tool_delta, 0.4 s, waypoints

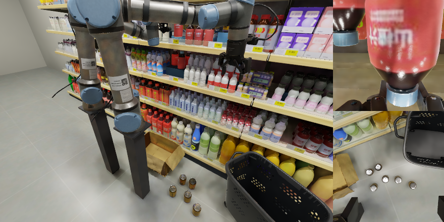R 313 245 684, 14 99 10, 57 0 -82, 88. L 89 -14 1237, 67 -7 74, -74 0 67, 33. Camera 1298, 0 54 84, 100 0 0

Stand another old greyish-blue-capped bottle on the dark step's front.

R500500500500501500499 L532513411498499500467
